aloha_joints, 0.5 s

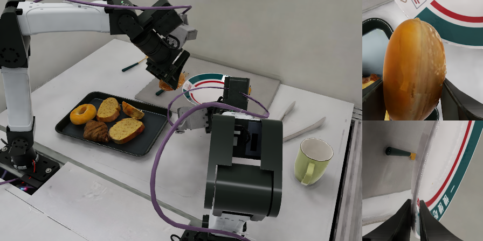R joints 20 69 34 3 -19 -102, 344 -159 154, 64 57 -52, 39 34 85, 6. L joints -49 102 99 -50 -15 -21, 327 1 211, 58 -23 -78, -37 -93 0, 40. Camera -313 -374 709, 66 35 -66, 47 -88 0
[-0.847, 1.788, 1.730, -0.871, -0.266, -0.363, 0.46, 0.348, 1.212, 0.588, 0.059, -0.326, -1.772, 0.07]

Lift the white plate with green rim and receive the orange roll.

[-0.810, 2.003, 2.027, -0.838, -0.048, -0.062, 0.34, 0.348, 1.212, 0.588, 0.058, -0.326, -1.771, 0.00]
